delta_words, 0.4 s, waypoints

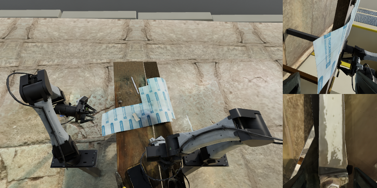R 117 854 166, 1 100 0, 83 -1 56, 54. L -261 864 406, 96 29 -5, 29 -94 20, 64. Camera 873, 0 85 53, 100 0 0

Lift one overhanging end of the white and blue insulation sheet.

R open 1 L right 7 down 11 away 5 tipaway 1 tipright 2 close 1
